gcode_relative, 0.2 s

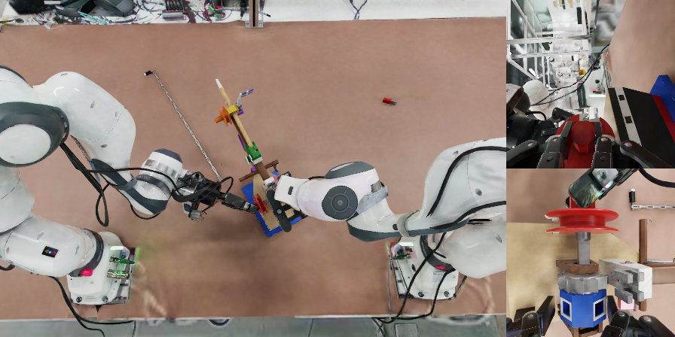R 162 -80 137, 31 21 -93, 82 43 38, 58. L 112 24 141, -36 -93 -8, 10 5 -99, 24. Camera -85 18 1042, 34 0 -94, -1 -100 -1

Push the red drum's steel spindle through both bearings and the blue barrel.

T1 G91 G1 X0.0 Y0.0 Z0.0 A0.0 B0.0 C0.0 S57.6
T2 G91 G1 X0.5 Y-0.2 Z-0.5 A0.0 B0.0 C0.0 S0.0
